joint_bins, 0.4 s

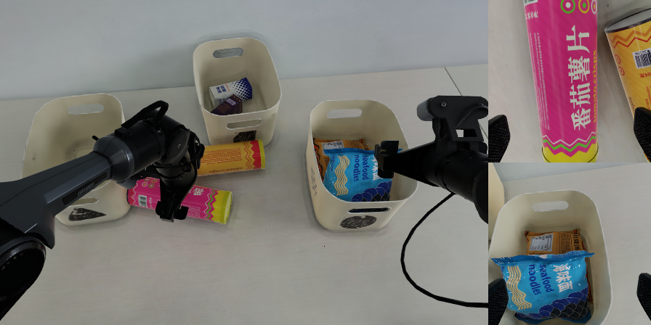R joints -3 55 -40 1 32 3, 283 -314 249, 74 -5 -67, -11 -99 -5, 104. L joints -37 113 -81 7 52 -105, 350 62 104, 20 -7 -98, 92 -32 22, 94. Camera -37 -4 728, 57 -7 -82, -12 -99 0

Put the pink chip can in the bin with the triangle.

121 114 137 127 130 121 254 128 128 129 129 128 128 226
